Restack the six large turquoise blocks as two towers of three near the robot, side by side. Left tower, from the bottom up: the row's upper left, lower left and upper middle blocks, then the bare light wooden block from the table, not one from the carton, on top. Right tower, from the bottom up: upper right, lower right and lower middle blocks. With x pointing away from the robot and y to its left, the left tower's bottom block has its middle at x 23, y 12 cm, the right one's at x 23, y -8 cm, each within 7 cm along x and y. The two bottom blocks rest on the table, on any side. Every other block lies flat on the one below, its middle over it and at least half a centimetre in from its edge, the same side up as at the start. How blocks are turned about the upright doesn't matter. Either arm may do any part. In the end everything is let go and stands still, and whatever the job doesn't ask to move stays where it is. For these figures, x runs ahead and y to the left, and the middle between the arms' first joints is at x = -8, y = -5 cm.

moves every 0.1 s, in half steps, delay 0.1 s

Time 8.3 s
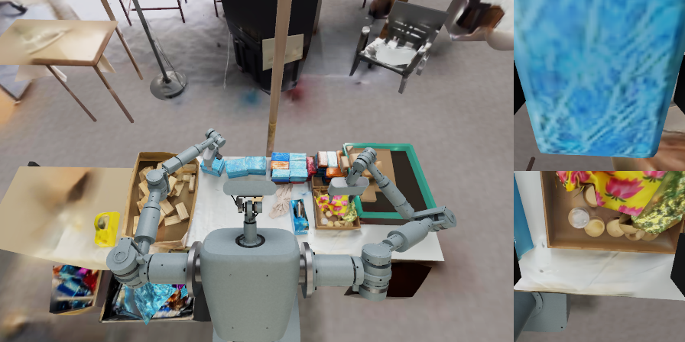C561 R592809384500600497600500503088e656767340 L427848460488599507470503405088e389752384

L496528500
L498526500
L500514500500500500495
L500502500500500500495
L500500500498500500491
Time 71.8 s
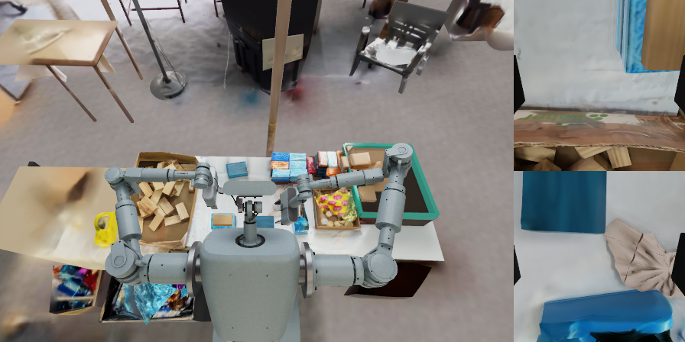C561 R524819377474596509499490600089e627718375 L442810386500600501499501400089e356736379

R585438548487504486500
R585438550488504484500
R583438550488504484500
R545464527493502493500
R509490509
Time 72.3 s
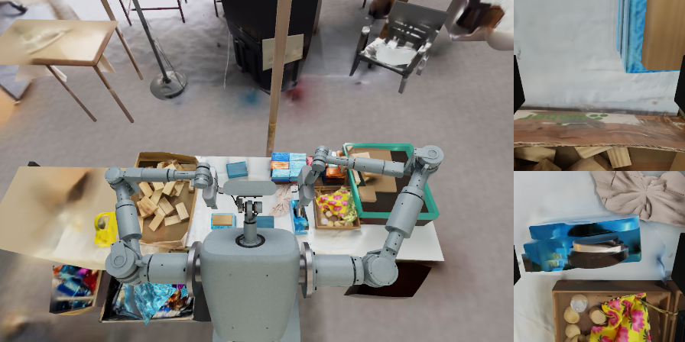C561 R542806388485599501501499600089e636709369 L442810386500600501499501400089e356736379

hold
hold
hold
L504502504e500502500
L515508514496500496500e506506501
L527518529493498491500e510510503
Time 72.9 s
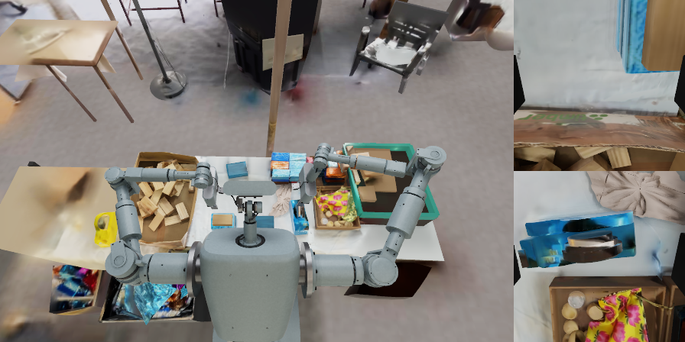C561 R542806388485599501501499600089e637709368 L444811389502600499499499400089e357737379

L535526544491496491500e517514506
L542532557491496489500e523520507
L548540570492496485500e527524507
L549546580492494483500e529526507
L544552592494492481500e532528506
